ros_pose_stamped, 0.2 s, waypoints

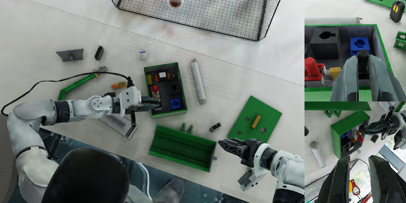R 239 -218 155, 17 77 -62, -45 62 65, 20. L 305 -9 56, 43 -87 -26, -90 -44 1, 10. Camera 83 -81 889, 26 10 -96, 33 -95 -1
right_pose: {position: {x: 0.2390, y: -0.2179, z: 0.1555}, orientation: {x: -0.172, y: 0.882, z: 0.401, w: 0.177}}
right_gripper: {position: 0.0200}
left_pose: {position: {x: 0.3052, y: -0.0086, z: 0.0564}, orientation: {x: 0.675, y: -0.416, z: 0.517, w: 0.323}}
left_gripper: {position: 0.0096}

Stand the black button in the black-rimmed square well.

right_pose: {position: {x: 0.2391, y: -0.2177, z: 0.1556}, orientation: {x: -0.173, y: 0.882, z: 0.401, w: 0.177}}
right_gripper: {position: 0.0191}
left_pose: {position: {x: 0.3053, y: -0.0086, z: 0.0526}, orientation: {x: 0.678, y: -0.417, z: 0.514, w: 0.319}}
left_gripper: {position: 0.0000}
